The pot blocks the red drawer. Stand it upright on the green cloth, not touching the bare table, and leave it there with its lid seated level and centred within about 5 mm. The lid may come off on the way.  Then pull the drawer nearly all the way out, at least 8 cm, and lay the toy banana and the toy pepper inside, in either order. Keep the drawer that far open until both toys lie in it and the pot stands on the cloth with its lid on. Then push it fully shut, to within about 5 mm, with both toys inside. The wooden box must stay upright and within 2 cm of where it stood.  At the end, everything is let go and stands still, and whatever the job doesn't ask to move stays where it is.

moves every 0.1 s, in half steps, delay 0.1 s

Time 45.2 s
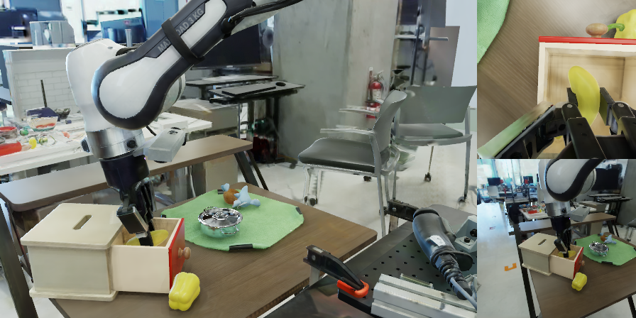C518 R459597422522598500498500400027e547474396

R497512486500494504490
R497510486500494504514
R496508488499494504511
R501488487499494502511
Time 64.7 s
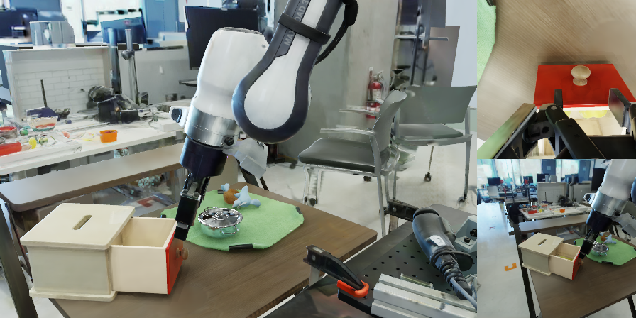C518 R478592418464593502492499400052e565448399

R505570504504498529500
R472556511505496519500
R449542515505496508500
R428524519507496505500
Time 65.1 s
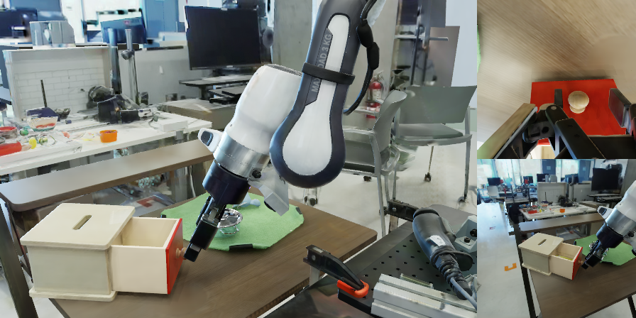C518 R476599416455589501492497400052e562455402

R418512524508496501500
R418512524507498498500
R420514523
R422516524
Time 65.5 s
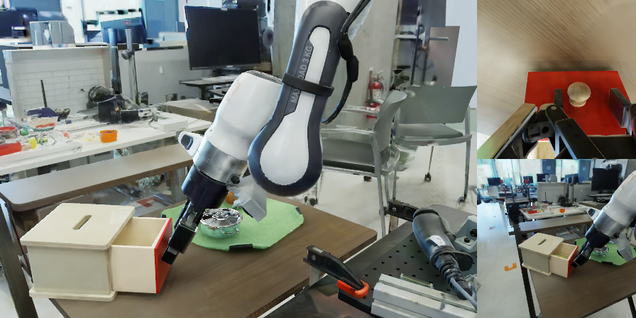C518 R466599417453588502494499400052e559459402

R423518522
R430518520
R435518518
R445516515
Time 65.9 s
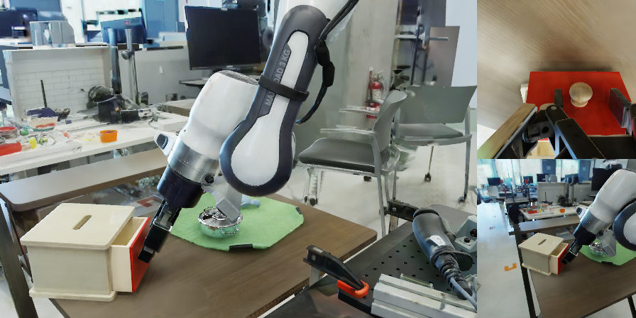C518 R455599418453588503495500400052e555463401

R451516515
R458516514
R461514513
R468514511
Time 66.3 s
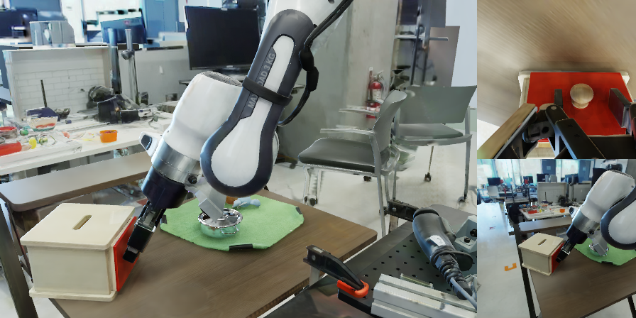C518 R450600419453588503495500400052e554466401

R474514511
R481512510
R486512509
R488510508
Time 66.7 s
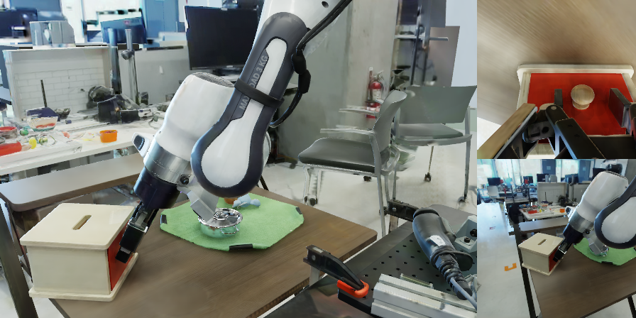C518 R448600419453588503494500400052e553467400

R488510508
R498496506
R507482505
R523456502499500497514
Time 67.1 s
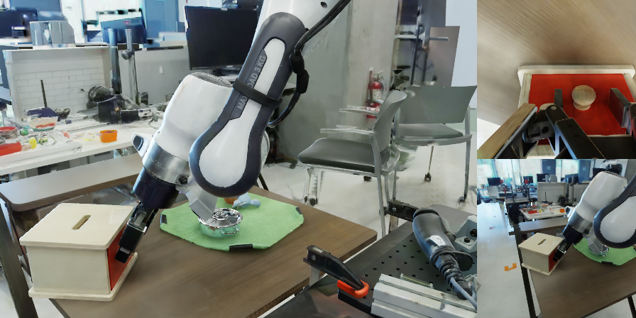C518 R448600420454589503493500400052e553466400

R540434502499500497514
R553418501500500496534
R564412501500500496525
R565426497500498494523
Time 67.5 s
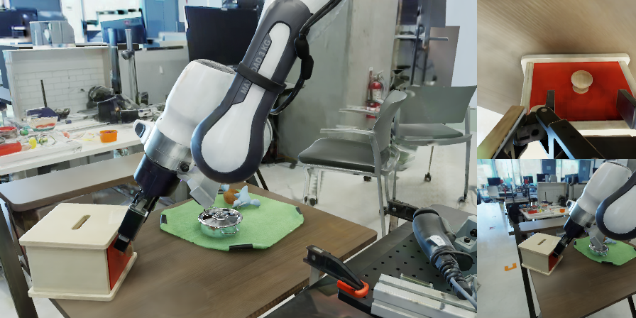C518 R450590420452588503493499400080e557460400

R562440494501498492514
R552464494501498492500
R543480495501498492500
R534492496500498494500
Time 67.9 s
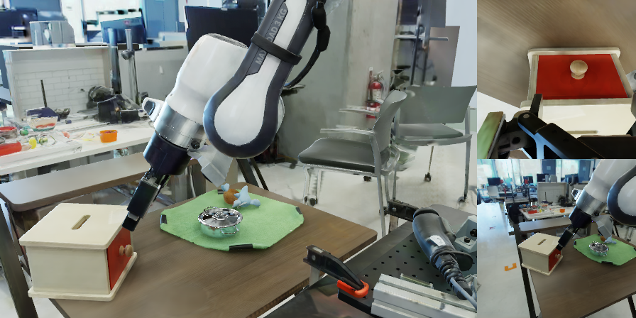C518 R454584420453588503493500400089e561454400

R529496498
R525496501
R523494502
R520494503
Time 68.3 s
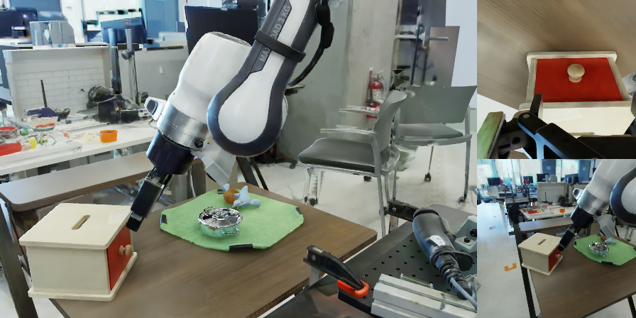C518 R455585420454589503493499400089e561452400

R515494501
R508496501
hold
hold
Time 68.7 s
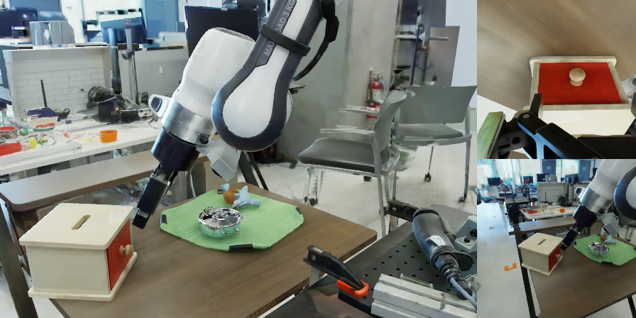C518 R458584420455589503493500400089e563451399

R496502499
R496502500
R496502500
R497502501
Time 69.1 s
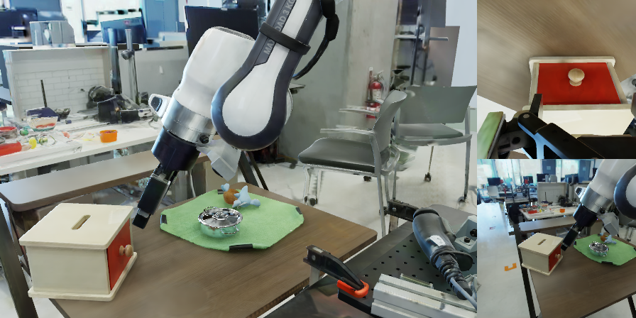C518 R458584420455589503493500400089e563451399

R497502501
R497502501
R497502501
R497502501
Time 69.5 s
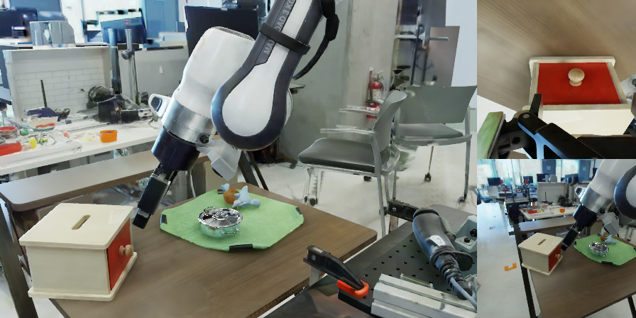C518 R458584420455589503493500400089e563451399

R497502501
R497502501
R497502501
R497502501
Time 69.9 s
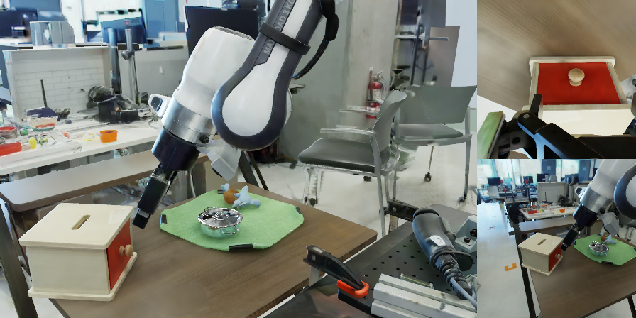C518 R458584420455589503493500400089e563451399

R497502501
R497502501
R497502501
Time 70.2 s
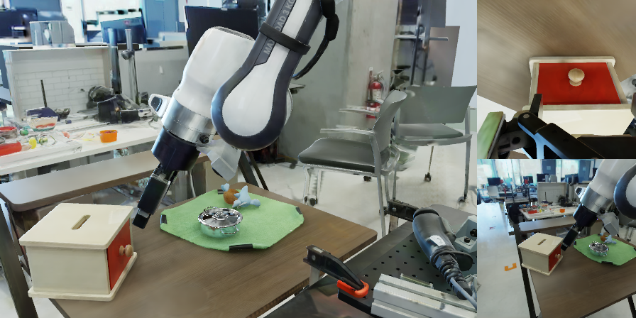C518 R458584420455589503493500400089e563451399

R497502501
R497502501
R497502501
done
